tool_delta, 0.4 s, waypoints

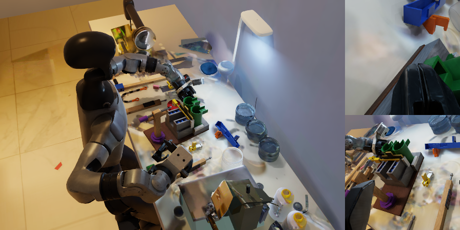R 23 787 563, 39 31 87, 74 46 -50, 72. L 106 986 908, 60 46 -66, -28 -65 -71, 0. Camera 1028, 0 75 67, 100 0 0

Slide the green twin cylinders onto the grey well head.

R500500500500500500499 L499505500498499501500
